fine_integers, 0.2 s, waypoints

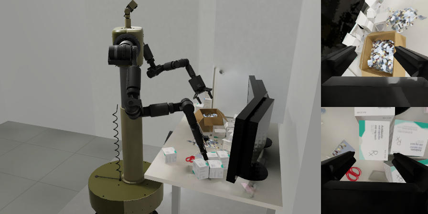R 500 -525 71, 35 0 -94, 2 -100 0, 78. L 612 31 206, 41 -50 -76, -90 -13 -41, 78. Base. Camera 185 -1942 888, 4 94 -34, 100 -4 0
49967,-52486,7077,-30908,-255,-5554,7760,61236,3060,20594,20481,-20262,10608,7760,0,0,0

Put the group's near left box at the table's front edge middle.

50472,-52620,6744,-30876,-263,-5523,6178,61230,3103,20576,20478,-20264,10592,7760,-31,-14,-8
